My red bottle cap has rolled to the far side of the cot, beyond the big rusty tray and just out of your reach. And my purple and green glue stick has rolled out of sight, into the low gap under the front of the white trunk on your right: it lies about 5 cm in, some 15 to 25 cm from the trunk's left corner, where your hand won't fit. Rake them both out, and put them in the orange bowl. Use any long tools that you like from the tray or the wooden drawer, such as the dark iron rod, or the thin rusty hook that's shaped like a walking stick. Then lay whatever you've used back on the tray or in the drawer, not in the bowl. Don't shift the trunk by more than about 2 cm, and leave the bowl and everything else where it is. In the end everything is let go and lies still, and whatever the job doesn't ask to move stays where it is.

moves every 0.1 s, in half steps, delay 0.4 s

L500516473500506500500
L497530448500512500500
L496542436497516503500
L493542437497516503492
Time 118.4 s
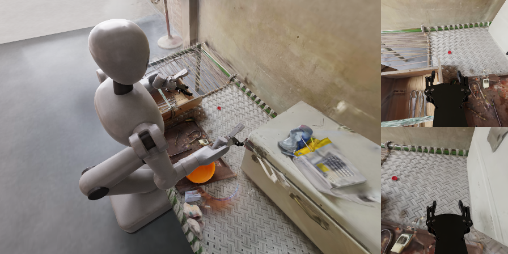C553 R584759427562558553565500424070e478718346 L500727510572560534541503409070e382716465

L496540436500516502492e461480512
L493540437500516502494e464480515
L493540439500516502495
L494542435498516502500
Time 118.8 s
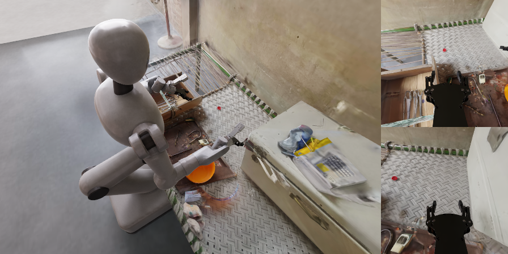C553 R584759427562558553565500424070e478718346 L500732501575560528534502406069e377714465

L493542437497516503500
L493542439499516504495
L495542438500516502495
L493542437498516502500
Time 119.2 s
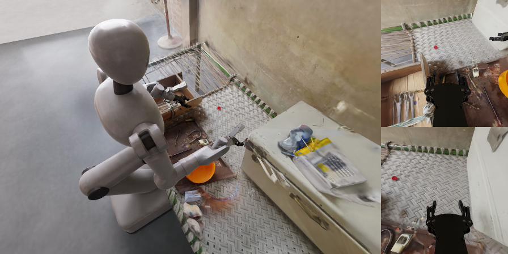C553 R584759427562558553565500424070e478718346 L500739488578560520523502403061e371711466

L493544439498518502494
L493544439498520502495
L494544441499518504500
L496544444500510502500
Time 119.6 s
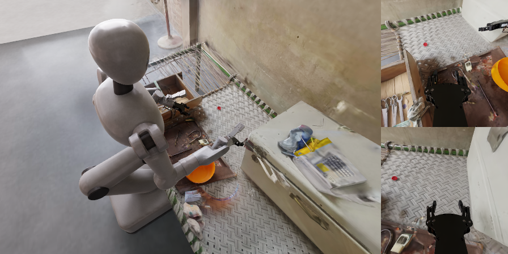C553 R584759427562558553565500424070e478718346 L499746477579561512514502401056e368710467

L498544442
L496544442
L494546441498498502500
L496548444
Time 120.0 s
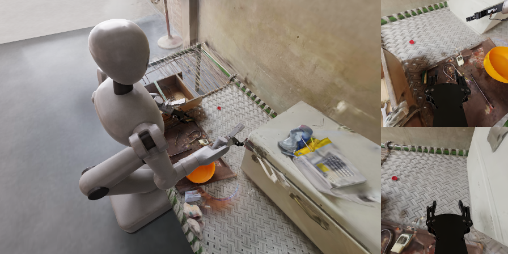C553 R584759427562558553565500424070e478718346 L498754465579562501501500400051e367709468

L495548446498496502500
L497530467
L498524471500498502495
L499524477500498500495
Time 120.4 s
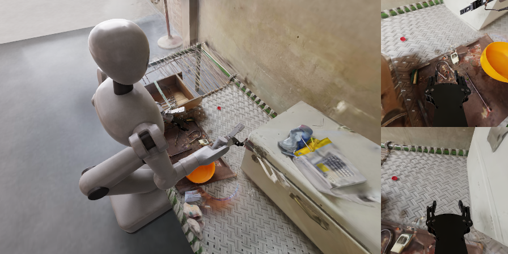C553 R584759427562558553565500424070e478718346 L498764454579561501500501400051e368711463

L498524473
L496520481
L498516481
L499514485
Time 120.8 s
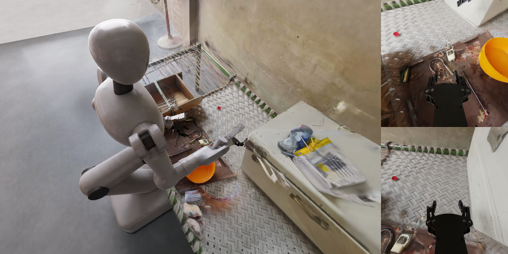C553 R584759427562558553565500424070e478718346 L497770447579562502502500400049e369712458

L499512487500498500500
L498510489
L499510485
L499510487
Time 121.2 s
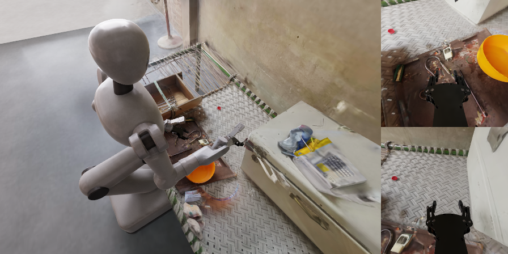C553 R584759427562558553565500424070e478718346 L497774444579562502503500400047e370713456

L500506492
L501502496
hold
hold
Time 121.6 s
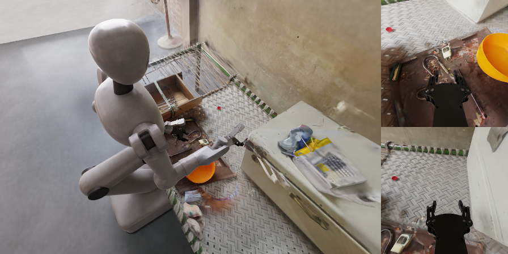C553 R584759427562558553565500424070e478718346 L497776441579562503503500400047e370714454

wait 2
L515526499500498500493
L531552501500498500493
L528542502500500500495
L524532501500502500495
L525538499
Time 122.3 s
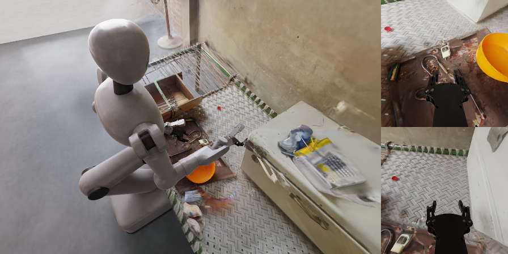C553 R584759427562558553565500424070e478718346 L497778440579562503504500400046e371714453

L520534500
L514524501
L502514511500494500492
L494508519500486500492
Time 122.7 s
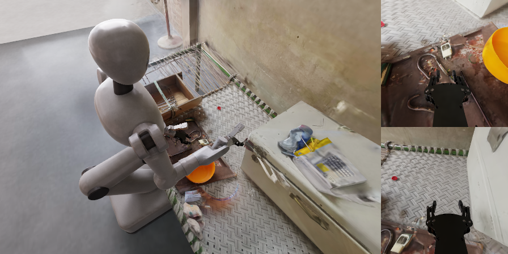C553 R584759427562558553565500424070e478718346 L501785441578562503504500400040e376717452

L489506524500484500488
L487506520500488500492
L487506520500490500495
L494504511498494500500
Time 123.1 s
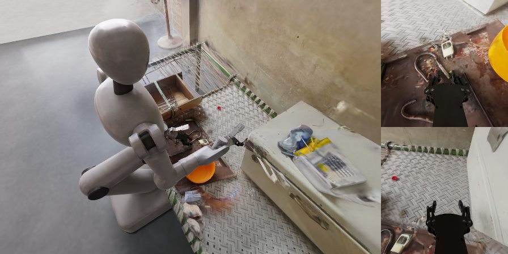C553 R584759427562558553565500424070e478718346 L504791442579562505507500400033e380718451

L494506511500494502492
L491506514500492502493
L488506516500490502495
L488506516500490502500
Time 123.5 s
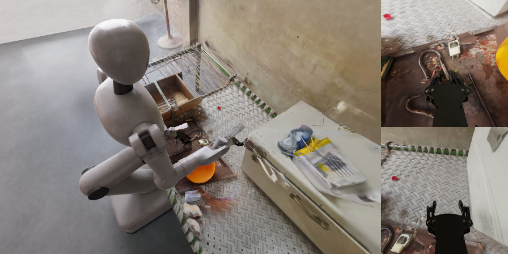C553 R584759427562558553565500424070e478718346 L502791445578561511514500401024e379718449

L492506510
L492506507500498500482
L493506505500498500482
L493506503500500502487
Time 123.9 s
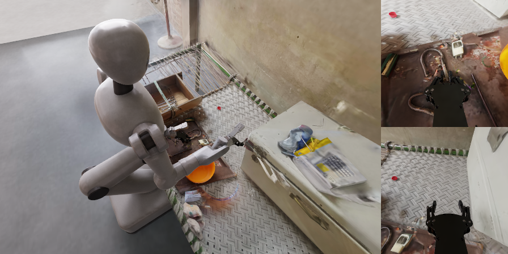C553 R584759427562558553565500424070e478718346 L501791448578561515519500402018e379718447

L495506503500500502488
L495506503500500502488
L495506503
L495504503
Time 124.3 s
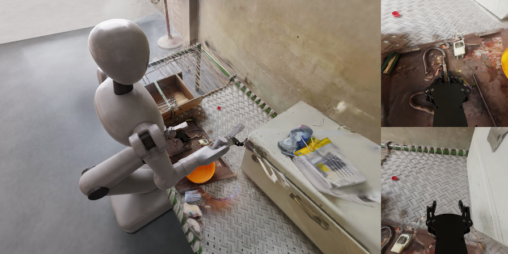C553 R584759427562558553565500424070e478718346 L501792448578561517521500402012e379718447

L495504503
L495504503
L495504503
L496504501
L496504501
L496504501
L496504501
L496504501
L496504501
L496504501
L496504501
L499466512502504502490
L503426525502508502490
L528420541501506496490
L544440551499502494490
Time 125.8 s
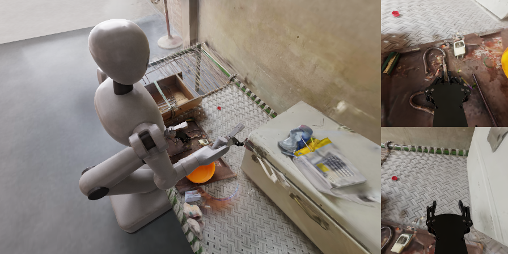C553 R584759427562558553565500424070e478718346 L501792448578561516521499402012e378718447

L546456551501500494490
L552468554502498492490
L557482556501498494490
L560488560501496494490
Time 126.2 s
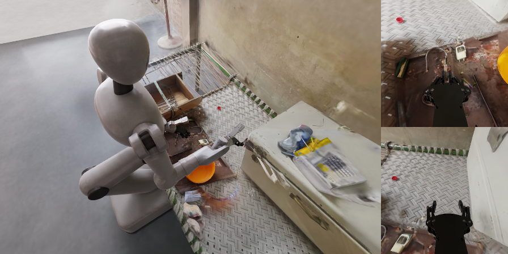C553 R584759427562558553565500424070e478718346 L502783454576564513517500402011e376717452

L561486556501496494490
L561488556501496494490
L561488556501496494490
L561486558501496494490
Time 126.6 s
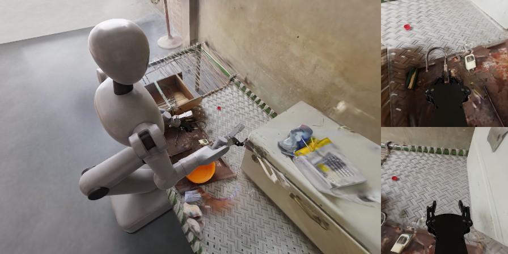C553 R584759427562558553565500424070e478718346 L509781465576563515519500402011e383718456

L561486556501496494490
L563486557501496494490
L562486554499498494490
L563484557499498494490
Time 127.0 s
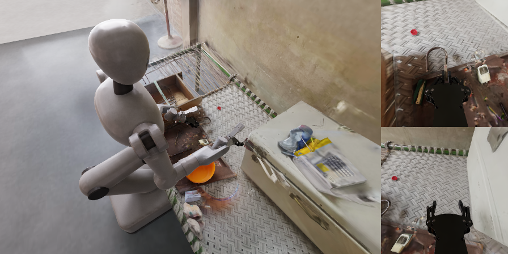C553 R584759427562558553565500424070e478718346 L519782477576562517522501402011e392719460

L563486559501496494490
L563486557501496494490
L562486554501496494490
L559484550501498494490
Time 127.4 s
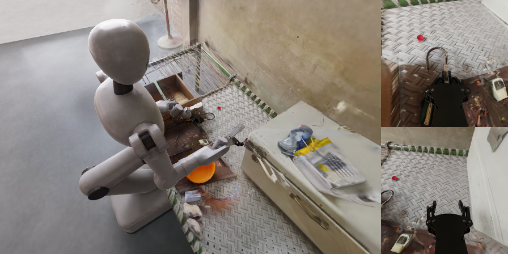C553 R584759427562558553565500424070e478718346 L528783488576562519524500403011e403719464

L545482530
L540482525501498496490
L538486523
L538482523
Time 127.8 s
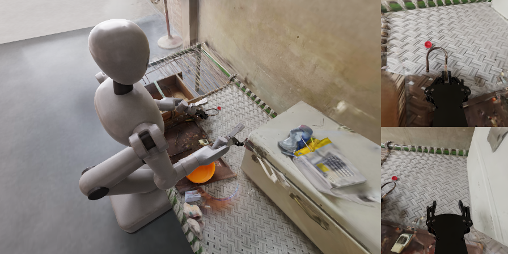C553 R584759427562558553565500424070e478718346 L537784500576561522527500404011e414717468

L535482520
L530484515
L526484510501500494490
L525484508
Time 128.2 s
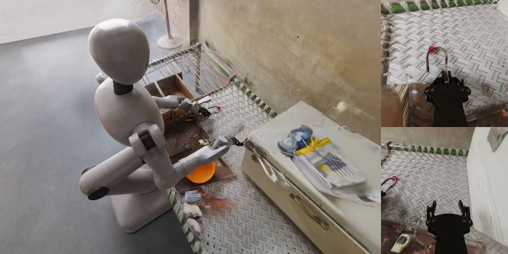C553 R584759427562558553565500424070e478718346 L542784506575562523529500404011e422714470

L523486505
L525484508
L525484508
L520484502
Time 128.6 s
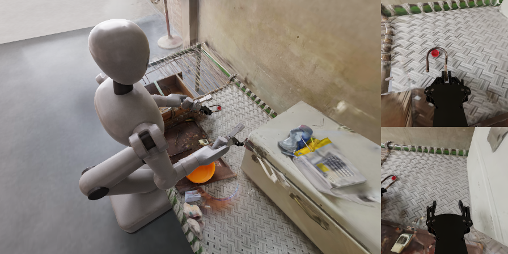C553 R584759427562558553565500424070e478718346 L545784510576561523529500404011e426712471

L517484496
L516486493
L515484495
L513484495
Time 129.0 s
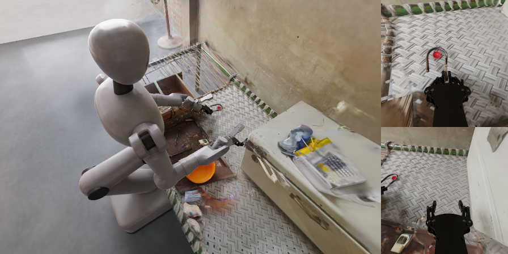C553 R584759427562558553565500424070e478718346 L547784512576561524530500405011e429711472

L513484495
L509490496
L507494497
L504496499
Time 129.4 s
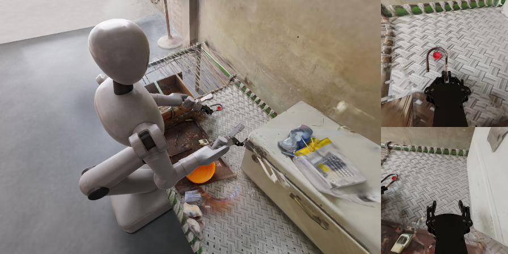C553 R584759427562558553565500424070e478718346 L547784512576561523530500405011e429711472

hold
hold
hold
L499522506500498498490
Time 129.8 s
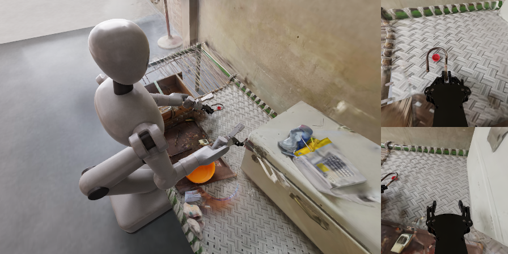C553 R584759427562558553565500424070e478718346 L549782512577559523529500404011e430710472

L497544514503498497490
L492542498500504502490
L496526483498510508490
L506510464499516506490
L511506451500522502490
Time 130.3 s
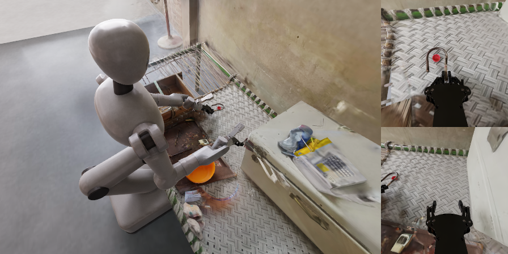C553 R584759427562558553565500424070e478718346 L549785513578558524530500404011e431710472

L510504443500526500490
L510504445500526502490
L507502448500524502490
L505500448500524500490
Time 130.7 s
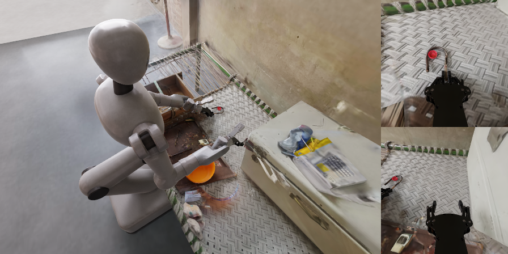C553 R584759427562558553565500424070e478718346 L549789508578560517521500402011e435708472

L504502446500526500490
L501502447502526500490
L499500447502524500490
L498500444500524500490
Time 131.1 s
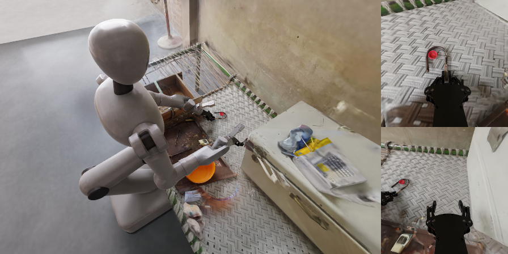C553 R584759427562558553565500424070e478718346 L551790496580561502502500400011e435707472

L494502445500526502490
L491504447500526502490
L491500449500526500490
L489502448500524500490
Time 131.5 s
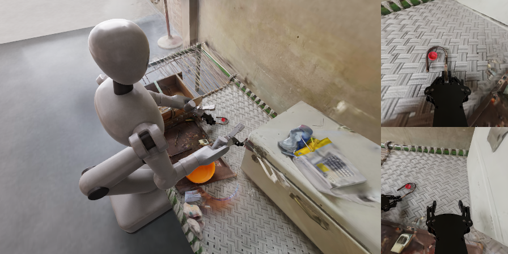C553 R584759427562558553565500424070e478718346 L551790484578561487483500401011e436707472

L494502472500514500490
L493502476500512500490e504494509
L490500471502516500490e502494511
L487504475503516503490
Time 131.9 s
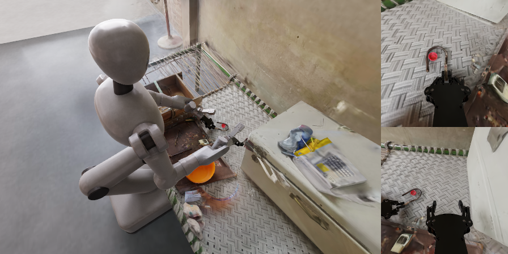C553 R584759427562558553565500424070e478718346 L549791473574561472465500406011e437706473

L494500489500508500490
L494500489500506500490
L493502486500508500490
L493502486500508500490
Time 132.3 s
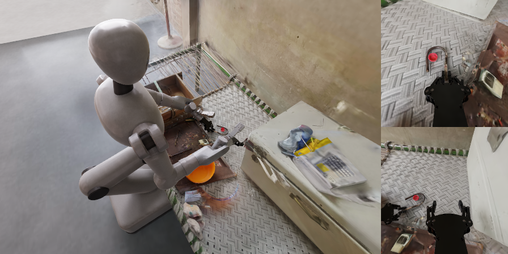C553 R584759427562558553565500424070e478718346 L547791466570561464455500411011e437706473

L492502488502506502490
L495498485500508500490
L492502488500508500490
L493504492
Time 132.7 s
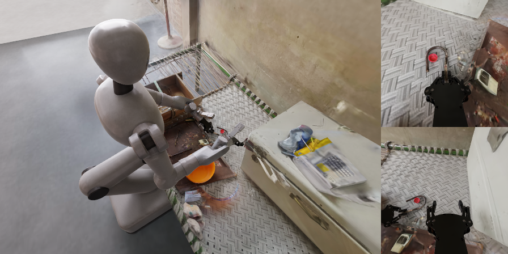C553 R584759427562558553565500424070e478718346 L546791463568561460449500414011e438705473

L499498494
hold
L495506505
L497504503
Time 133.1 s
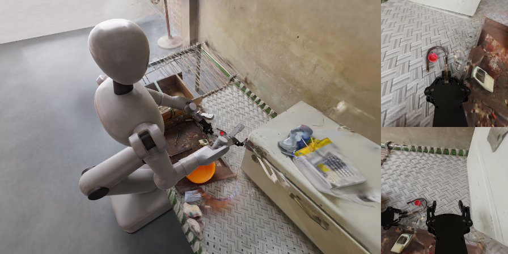C553 R584759427562558553565500424070e478718346 L545791461566562457445500416011e438705473

L497504503
L497504503
hold
hold
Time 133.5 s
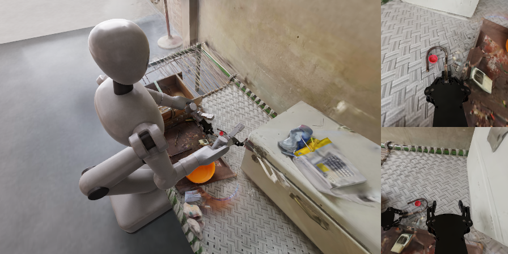C553 R584759427562558553565500424070e478718346 L545791460566562456445500417011e438705473

hold
hold
L503462507
L505424513
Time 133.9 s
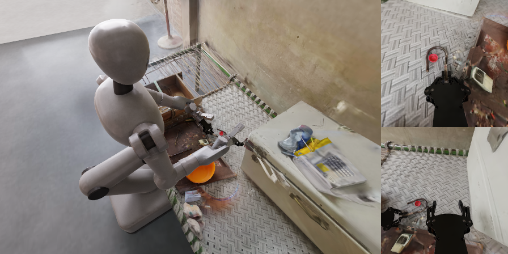C553 R584759427562558553565500424070e478718346 L545791460566562457445500417011e436706474

L480426508500490498490
L448452493500478500490
L450488487498484502490
L450498483498484500490
L442496485500476500490
L429504476498476502490
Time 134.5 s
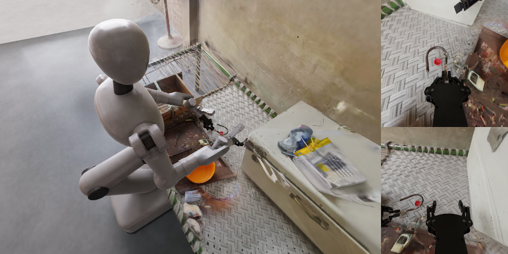C553 R584759427562558553565500424070e478718346 L545780462567562460448501415011e428707480

L429506476497476503490
L429502478500474502490
L431502477498476502490
L429504476498476502490
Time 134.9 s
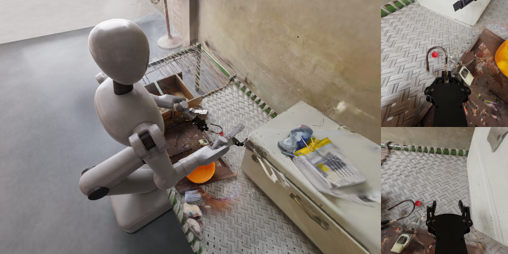C553 R584759427562558553565500424070e478718346 L532778459573563472464501407011e408713478

L427502478500474502490
L429504476497476503490
L432510475498474502490
L436512476498470502490
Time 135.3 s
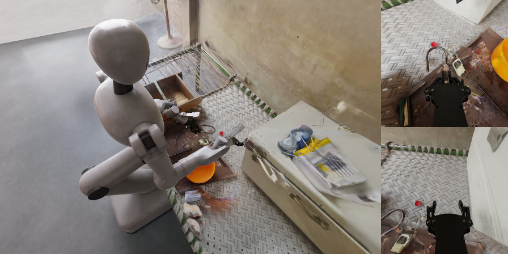C553 R584759427562558553565500424070e478718346 L521778456576563484479500402011e394716472

L450512475498478502490
L471522481498488500490
L484530488498492498490
L487534487498492498490
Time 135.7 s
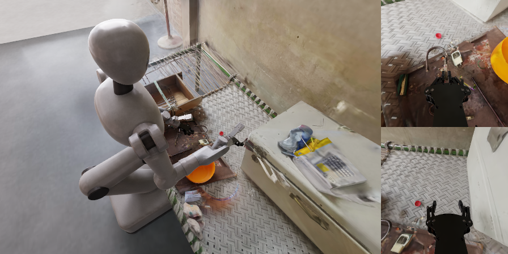C553 R584759427562558553565500424070e478718346 L507779454577564500498501400011e380716463

L488528487500494498490
L490522488500496498490
L494516490
L497510493
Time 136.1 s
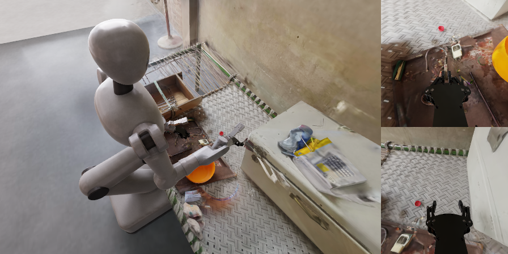C553 R584759427562558553565500424070e478718346 L500784450577563509511500401011e375716455

L501510496
L500512498
L502512498
L504510499
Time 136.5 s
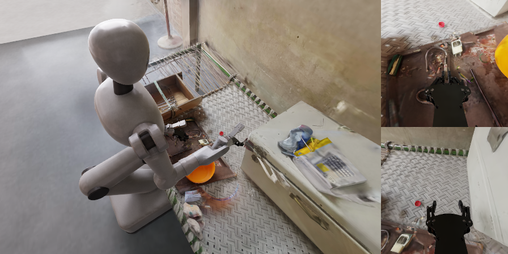C553 R584759427562558553565500424070e478718346 L498788448577562511513500401011e374716453

L507506497
L505502497498498500518
L503498497498498500518
L502498498500500500515
